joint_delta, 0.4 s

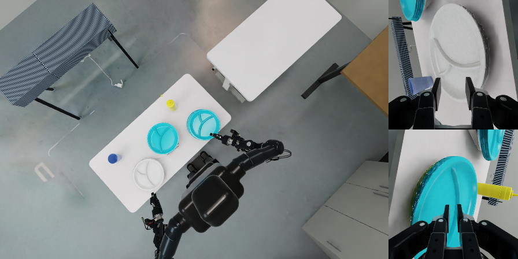R joints -35 -53 53 110 -48 -12 18, 223 -286 115, 76 33 -56, 51 22 83, 14. L joints 50 54 -65 -102 45 3 -28, 188 366 133, 78 -24 -57, -55 17 -82, 35. Camera 261 -131 1461, 7 -6 -100, -68 -74 0

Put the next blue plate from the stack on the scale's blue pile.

R404463530419545544636499 L500500500500500500500501
